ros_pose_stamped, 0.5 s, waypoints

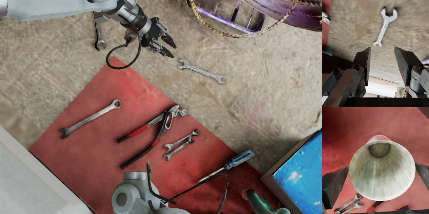R 144 -157 116, 0 0 -100, -65 76 0, 90. L 526 71 100, 21 -64 -74, 86 49 -18, 32. Camera 162 -209 1362, 17 15 -97, 66 -75 0
right_pose: {position: {x: 0.1438, y: -0.1574, z: 0.1159}, orientation: {x: 0.343, y: -0.939, z: -0.001, w: 0.002}}
right_gripper: {position: 0.0895}
left_pose: {position: {x: 0.5261, y: 0.0708, z: 0.1002}, orientation: {x: 0.442, y: 0.821, z: -0.250, w: 0.261}}
left_gripper: {position: 0.0317}

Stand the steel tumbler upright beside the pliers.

right_pose: {position: {x: 0.1444, y: -0.1572, z: 0.1162}, orientation: {x: 0.342, y: -0.940, z: -0.001, w: 0.000}}
right_gripper: {position: 0.0654}
left_pose: {position: {x: 0.5262, y: 0.0716, z: 0.1006}, orientation: {x: 0.441, y: 0.822, z: -0.250, w: 0.260}}
left_gripper: {position: 0.0302}
